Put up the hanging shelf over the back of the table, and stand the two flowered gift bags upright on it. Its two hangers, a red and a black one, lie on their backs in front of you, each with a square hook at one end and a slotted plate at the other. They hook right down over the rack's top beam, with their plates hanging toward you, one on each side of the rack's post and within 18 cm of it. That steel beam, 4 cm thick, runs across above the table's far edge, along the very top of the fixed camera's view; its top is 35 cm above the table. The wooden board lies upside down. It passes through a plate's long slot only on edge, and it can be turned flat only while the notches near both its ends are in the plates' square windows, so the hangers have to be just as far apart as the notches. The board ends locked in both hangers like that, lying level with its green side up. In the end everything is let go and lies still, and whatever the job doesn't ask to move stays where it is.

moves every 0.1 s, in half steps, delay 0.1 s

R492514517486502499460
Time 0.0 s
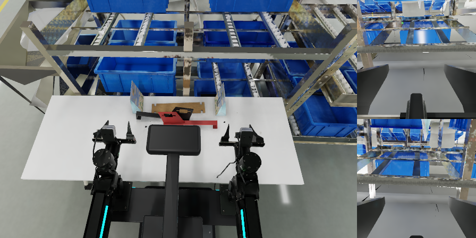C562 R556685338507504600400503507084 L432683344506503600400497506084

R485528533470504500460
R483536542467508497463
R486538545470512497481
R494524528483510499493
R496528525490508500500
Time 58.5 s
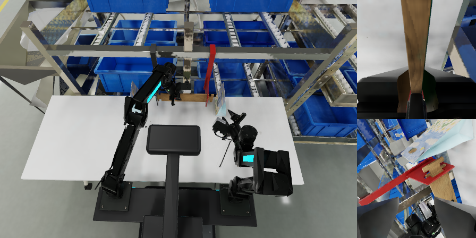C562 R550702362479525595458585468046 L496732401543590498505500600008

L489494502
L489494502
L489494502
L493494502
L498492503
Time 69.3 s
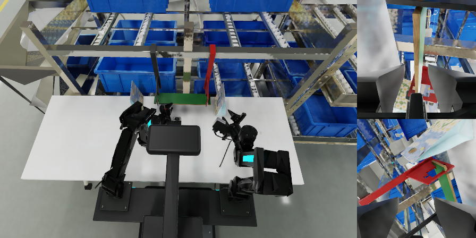C562 R549702362479525595457584468046 L485729391547516587501402518038

R509504534486524532500 L454482490477472475506
R510506533485524533500 L452488491475470473500
R509508532483526535500 L452490491475470473500
R507510530483526535500 L452488491475470473500
R507510530483524535500 L453488492475470473500
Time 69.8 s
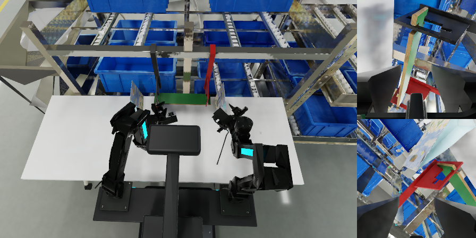C562 R550702370489530595433568470046 L475724389532523592478407531046

R509508532485524533500 L455490493475470473500
R509508532485526533500 L455490496475470473500
R509508532485526533500 L456490499475470473500
R507508530483524535500 L456490502473470472500
R507508530483524535500 L456490505472472474500
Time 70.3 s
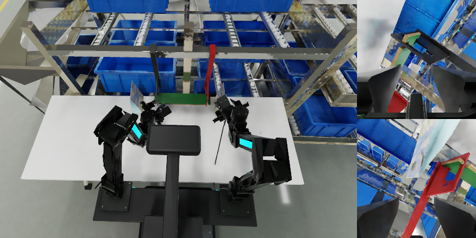C562 R552702379497539592413544478046 L464719388516534593452420537046

R505510529485524533500 L460488510475472473500
R505512529483524532500 L462488511475472473500
R507514530483524532500 L462486514475472473500
R507516530485526533500 L462484514475472473500
R505528529485526533500 L465486513473472472500
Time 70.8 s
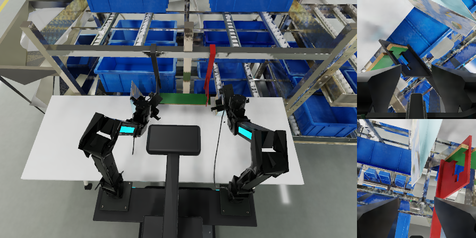C562 R553703387501549587402517492046 L454714391504548588429439536046

R507536530485524533500 L468488513472472474500
R507528518490516520500 L468488513473474472500
R504512505495508506500 L466488512473474472500
R502504501 L466488512475474473500
L466488512475472473500
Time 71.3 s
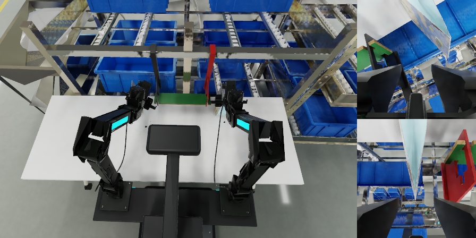C562 R553708391502556583400499503046 L446709395496564577412462527046

R503502502 L466492512475472473500
R503502502 L467496510475474473500
L480502503482484481500
L485506503483486482500
L487506508483486482500
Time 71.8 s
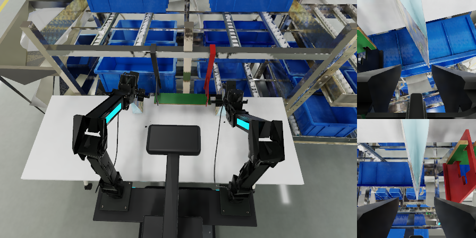C562 R554708391503556583400500504046 L438706397495575566403481514046

L484504508485484483500
L489504504490490490500
L493504502490492490500
L495504506488490489500
L490506507490488487500
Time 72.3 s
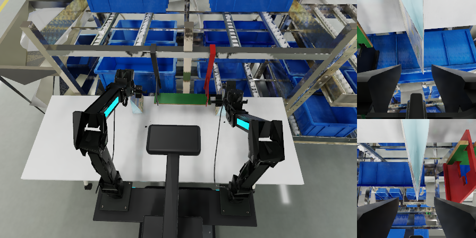C562 R554708391504556583400500504046 L435707399497581558400492505046

L488508506488488489500
L492506504488490489500
L496504502493494492500
hold
hold
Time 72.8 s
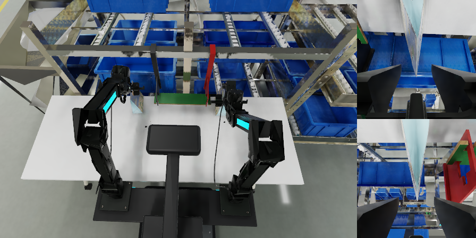C562 R554708391504556583400500504046 L432708400498585553400499498046

hold
R500510513 L501518508
R502520524 L502528517
R501522526 L501530518
R499512514 L502514514
R500508513 L502510514
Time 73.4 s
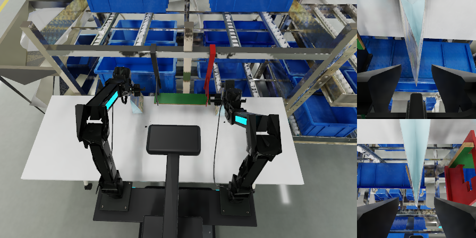C562 R553712395504557582400500504046 L433713402498586551400499497046

R500508513 L502512514
R500510513 L502514514
R500510513 L502510514
R499510512 L502508514
R500510510 L503510512
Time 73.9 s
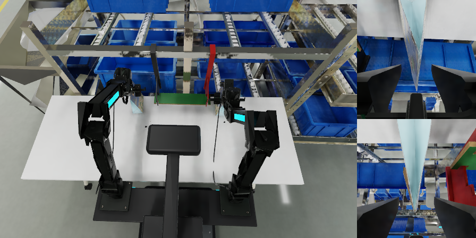C562 R553714398504556583400500504046 L433716404498586552400499497046

R500510510 L502512511
R501506506502498501460 L501506508503500500460
R499502502502498501460 L502500507503500500460
R500500500499498502469 L502498504502502501470
R498504499499500502488 L500500503500502500489
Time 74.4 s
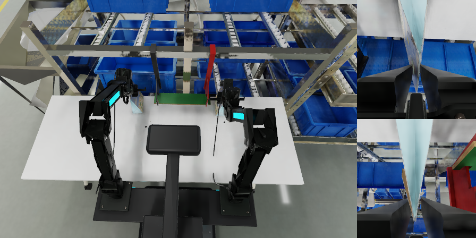C562 R553715400504555583400501504008 L433718405498585552400500497008

R500504497 L500500503
L503498502
R498504499 L502500501
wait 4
R496468495 L505466496
R493434492 L510432493
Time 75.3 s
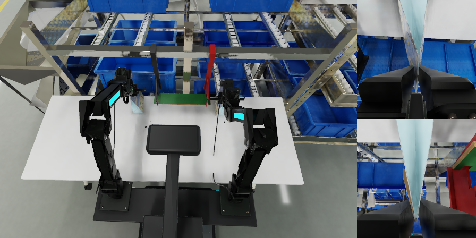C562 R554715400504556583400500504003 L433718405499585552400500498003

R487402490 L525404487502502501499
R480390490 L537398481502504501499
R479396481 L541402473499504502499
R483398479 L536404472497502500499
R480398480 L536404472499502502499
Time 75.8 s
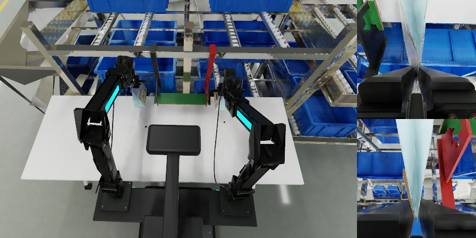C562 R549692397502555583400499503003 L441696403501585553400500502003

R477396480500504500498 L537406471499502502499
R462408481 L550414470499502502499
R449416484 L559420472497502500499
R440444490 L565444477
R439464494500504500498 L563472483
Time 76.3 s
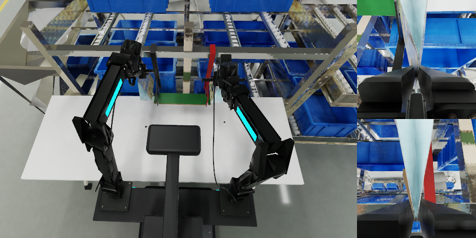C562 R539670395502555583400499503003 L454673398504584554400501506003

R445480496 L558490486495498504499
R446500502 L558502494
R446514509 L561512499
R450518512500504500498 L560518500
R464528518 L544538508
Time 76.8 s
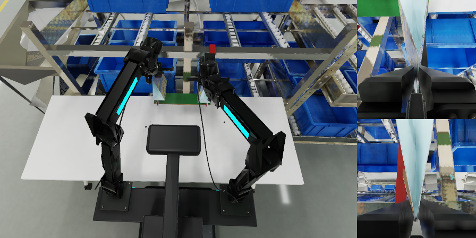C562 R523671395501557582400499503003 L471672397504585552400501507003

R476538522506504499499 L528552516
R485544523506504499498 L520556520
R492524517506504499498 L513536515
R498514513506504499498 L506526515
R505514514506504499498 L499528514
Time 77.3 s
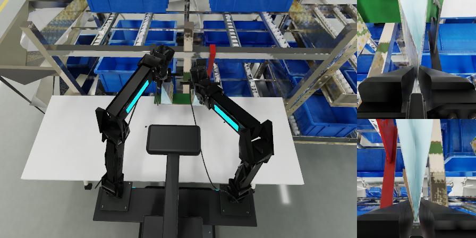C562 R518681398502557582400498503003 L478683399504586551400500506003

R506522512 L495532514
R504516511 L495526514
R504508511 L496518512
R506506509 L494516511
R504506508 L494516508
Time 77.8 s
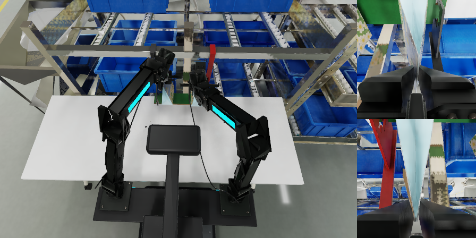C562 R518687400502557582400498504003 L479688401504586552400501506003

R504508508 L496518509
R501506508 L496516509
R502504507 L497514508
R502500504 L495508506
R502496504 L495504504
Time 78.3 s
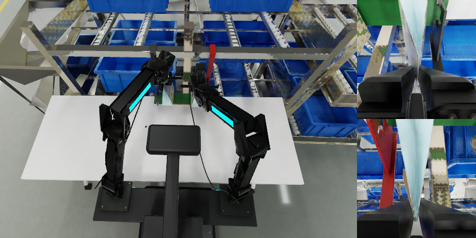C562 R518690401502557582400498504003 L479692402503586552400501506003

R502492504 L495502504
R502492504 L495502504
R500492503 L495500504
R500492503 L495500504
R502494504 L496502502
R500494503
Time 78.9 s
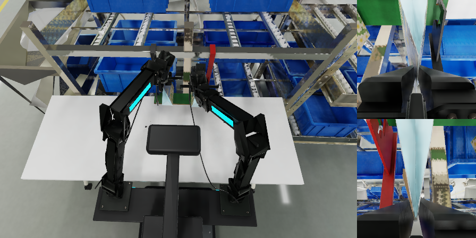C562 R518690401502556583400498504003 L478692402503585552400500505003

R502496501
hold
hold
R503506500500502497499 L500506500
R502512501 L500512500
R502518501 L501514498
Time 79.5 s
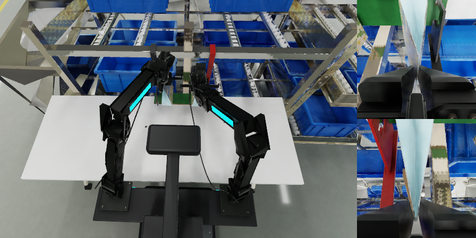C562 R518690402503555583400499505003 L478693402502585552400500505003

R501518498 L501512498
R501518498 L502510501
R500516500 L502508501
R500514500 L502504501
R501508498
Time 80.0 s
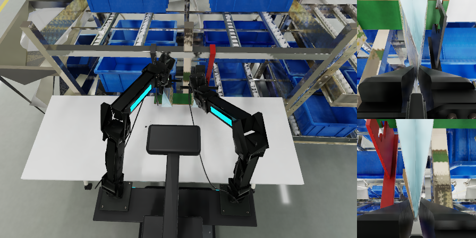C562 R518693402504556583400499505003 L478697402502585552400500505003

R501504498
hold
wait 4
R498502499500500500528 L501498498500500500528
R498502499500500500528 L501498498500500500528
R500500500500500500518 L501500498500500500518
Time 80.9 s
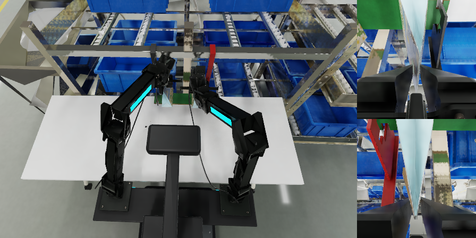C562 R519694401504556583400500505018 L478697402502585552400500505019

hold
hold
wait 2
R497482480 L500474487
R497464460 L498450476
R512456444 L483440462
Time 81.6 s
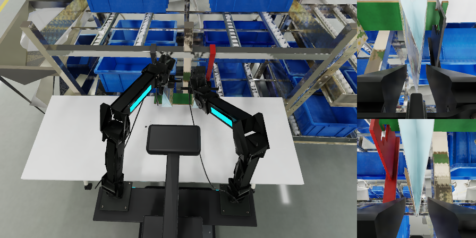C562 R519692399504556583400500505029 L478695400502586552400499505029

R525462444 L470448460
R525476454 L468466466
R529484465 L469484471
R530490470 L470494477
R528492476 L473496479
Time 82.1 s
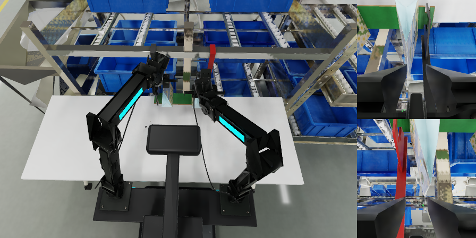C562 R524685389504555583400500505029 L472684392502585553400500504029

R517494481 L479496484
R515496484 L486494489
R511496486 L489494494
R510496487 L489496494
R508494489 L490496493
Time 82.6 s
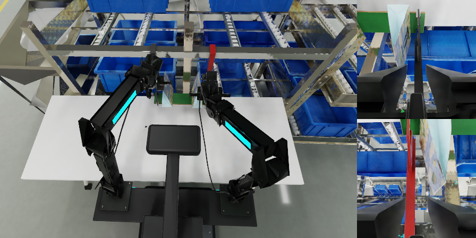C562 R528683385505555583400500506029 L467683389501585552400499504029

R511496488 L492496494
R510496490 L492496494
R503498492 L497498498
R501498496
R498498496
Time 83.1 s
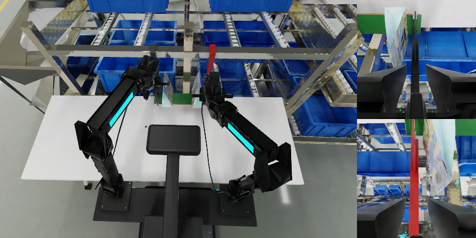C562 R530683383505555583400500506029 L464683387501585552400499504029

hold
hold
hold
hold
hold
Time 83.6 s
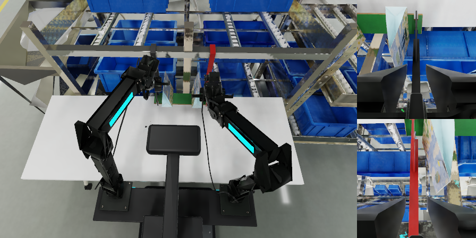C562 R530683383504555583400500505029 L465682387502585552400500504029

hold
hold
hold
hold
hold
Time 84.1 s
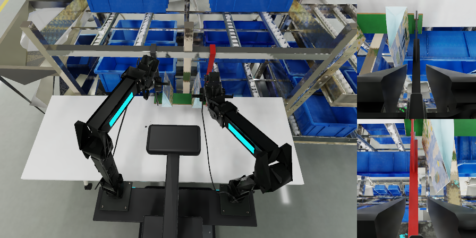C562 R530683383504556583400499505029 L465682387503585552400500504029

hold
hold
hold
hold
hold
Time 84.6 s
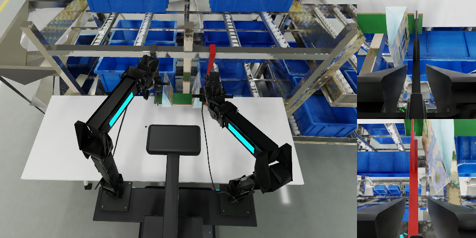C562 R530683383504556583400499505029 L465682387503585552400500504029

hold
hold
hold
hold
hold
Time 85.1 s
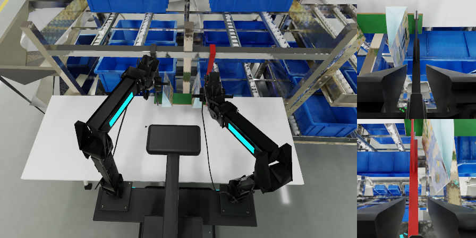C562 R530683383504556583400499505029 L465682387503585552400500504029

done
